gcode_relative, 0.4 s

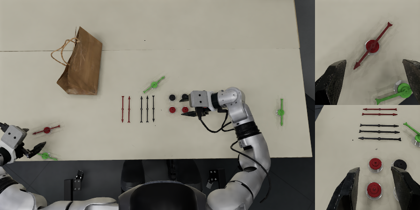R 283 -81 57, -7 82 -57, 100 8 -2, 37. L 194 410 55, 48 -36 -80, -58 -81 2, 68. Camera 149 7 860, 18 0 -98, -2 -100 0

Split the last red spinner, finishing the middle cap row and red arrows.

T1 G91 G1 X0.1 Y0.1 Z0.3 A0.0 B0.0 C0.0 S37.6
T2 G91 G1 X1.5 Y-1.5 Z-8.8 A0.0 B0.2 C0.1 S74.1
